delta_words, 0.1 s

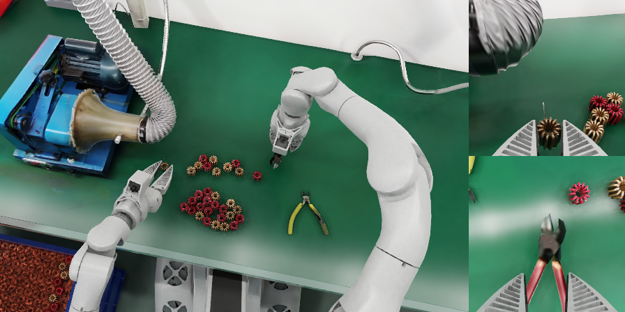R 156 1220 485, 0 100 0, -94 0 35, 44. L -196 1218 409, 31 57 76, 93 0 -38, 26. Camera 1287, 1 94 34, 100 -1 0

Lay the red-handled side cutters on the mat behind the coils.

R left 3 away 1 cw 2 close 6 L right 0 tipaway 0 close 6
